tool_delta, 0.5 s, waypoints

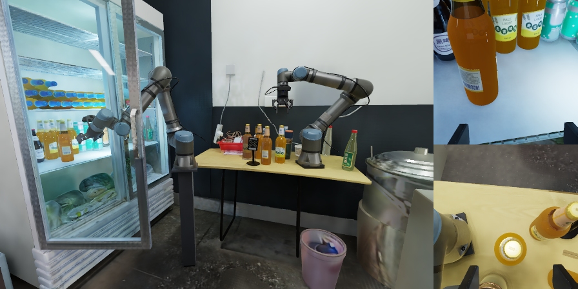R 461 63 1415, -8 94 -34, -98 -1 20, 70. L -849 225 1270, -70 57 42, 51 0 86, 88. Camera 362, 0 20 98, 100 1 0

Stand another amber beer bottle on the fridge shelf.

R500500500500500500501 L428668426454480539500
